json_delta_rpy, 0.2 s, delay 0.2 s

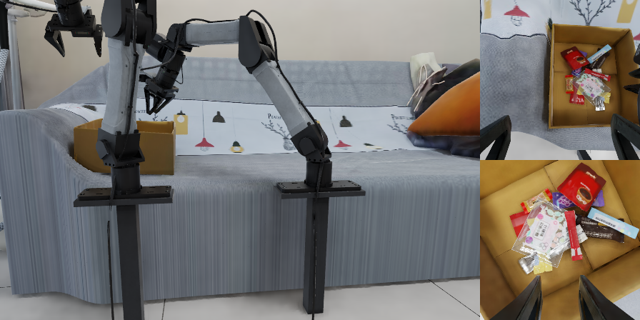R 319 198 188, 24 42 -87, 91 -42 4, 36. L 231 373 348, 64 2 -77, 5 -100 2, 90. Camera -790 80 226, 97 -14 -18, -14 -99 0

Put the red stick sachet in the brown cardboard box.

{"right": {"position": {"x": -0.2, "y": 0.1, "z": 0.5}, "rotation": {"roll": 0.1, "pitch": -0.1, "yaw": 0.0}, "grip": 0.37}}
